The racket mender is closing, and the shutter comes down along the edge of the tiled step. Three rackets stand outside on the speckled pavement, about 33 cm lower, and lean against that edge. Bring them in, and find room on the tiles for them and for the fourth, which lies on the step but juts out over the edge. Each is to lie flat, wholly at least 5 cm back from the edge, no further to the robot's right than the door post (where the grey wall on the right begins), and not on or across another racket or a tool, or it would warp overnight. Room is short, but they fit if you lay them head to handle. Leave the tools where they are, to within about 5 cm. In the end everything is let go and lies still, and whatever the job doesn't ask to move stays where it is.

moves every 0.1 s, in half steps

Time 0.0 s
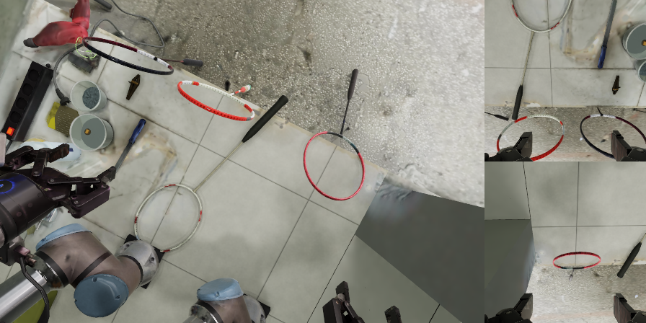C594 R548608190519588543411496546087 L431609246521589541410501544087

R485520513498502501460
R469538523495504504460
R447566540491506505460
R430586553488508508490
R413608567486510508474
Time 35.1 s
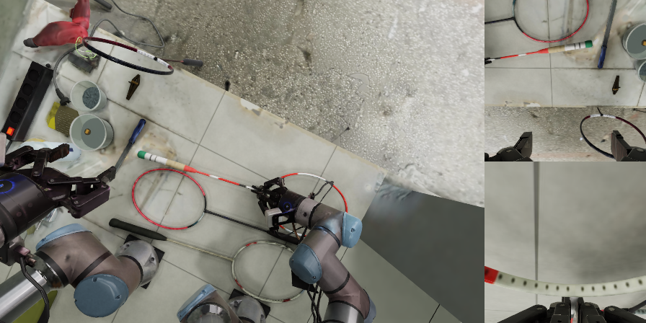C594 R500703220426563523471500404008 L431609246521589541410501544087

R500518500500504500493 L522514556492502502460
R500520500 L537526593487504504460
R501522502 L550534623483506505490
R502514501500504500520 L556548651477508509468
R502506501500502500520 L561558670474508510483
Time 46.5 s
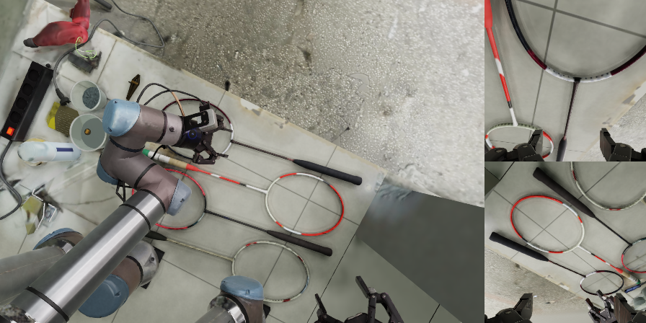C594 R542633181469577556407489464088 L482682255565574486518502598069

L421408502497476505521
L442436502499482504516
L463458500501488502506
L477476500501494502500
L488488501
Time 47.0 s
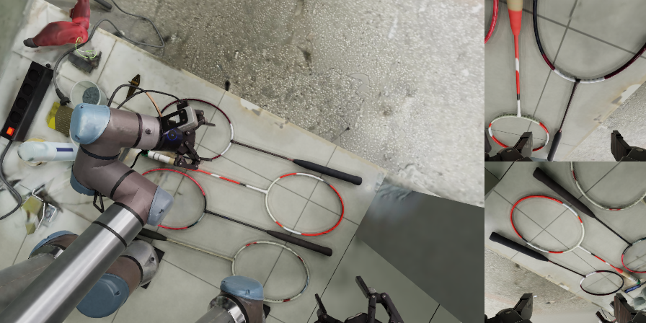C594 R542633181469577556407489464088 L474673255565575491510503599087

L494494502
L496498501
hold
hold
hold
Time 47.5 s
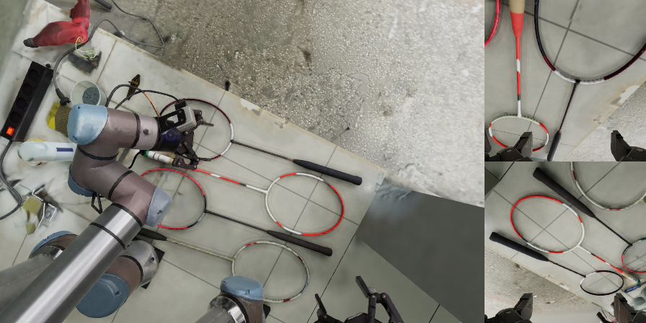C594 R542633181469577556407489464088 L474673255565576492510503600087

hold
hold
hold
hold
hold
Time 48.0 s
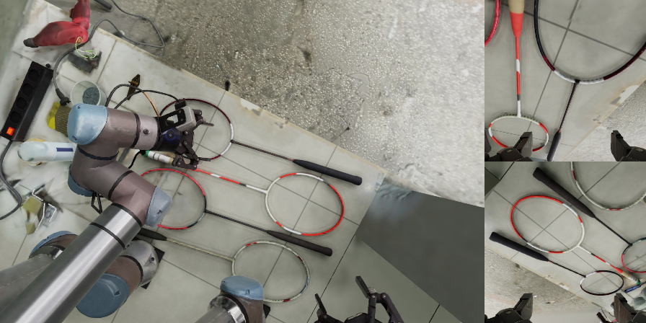C594 R542633181469577556407489464088 L474673255565576492510503600087

hold
hold
hold
hold
hold
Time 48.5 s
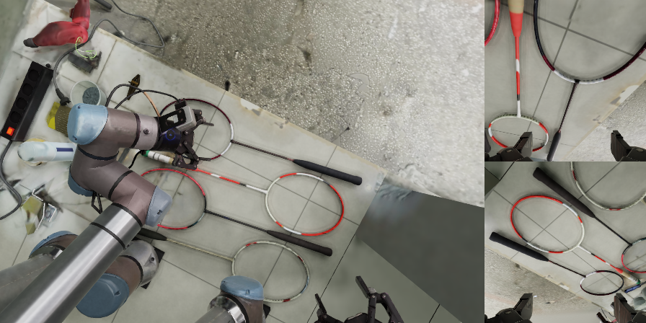C594 R542633181469577556407489464088 L474673255565576492510502600087

done
